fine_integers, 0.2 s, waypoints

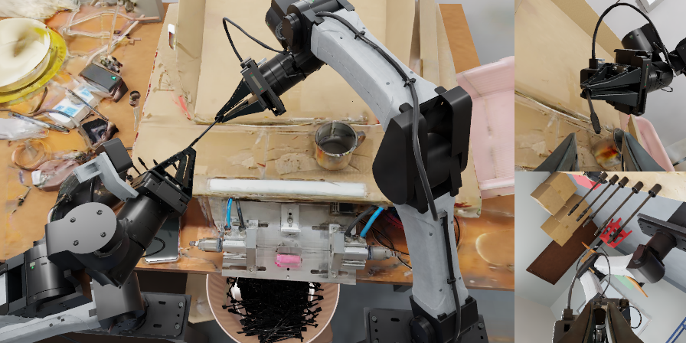R 299 99 292, -45 81 -39, -46 -58 -67, 10. L 189 147 323, 94 -34 -8, -16 -64 75, 29. Camera -81 -4 778, 48 7 -87, 7 -100 -4
29903,9906,29214,-20453,2550,8118,959,18874,14720,32258,18171,4744,14231,2935

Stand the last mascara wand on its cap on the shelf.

30254,9836,28438,-20262,2713,8315,364,18943,14672,32097,18212,4728,14242,3018
